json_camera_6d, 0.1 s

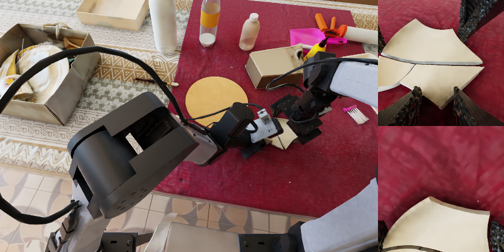R 296 5 601, 2 42 91, 49 79 -38, 90. L 229 36 589, 86 3 51, 24 86 -45, 30. Camera 551, 1 -46 -89
{"right": {"position": [0.296, 0.005, 0.601], "rotation": [0.872, -0.450, 0.192, 0.489, 0.787, -0.376], "gripper": 0.090}, "left": {"position": [0.229, 0.036, 0.589], "rotation": [0.457, -0.506, -0.732, 0.239, 0.862, -0.447], "gripper": 0.030}}

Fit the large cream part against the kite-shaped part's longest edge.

{"right": {"position": [0.287, 0.008, 0.599], "rotation": [0.879, -0.444, 0.172, 0.475, 0.790, -0.387], "gripper": 0.087}, "left": {"position": [0.229, 0.038, 0.590], "rotation": [0.467, -0.511, -0.722, 0.240, 0.859, -0.453], "gripper": 0.030}}
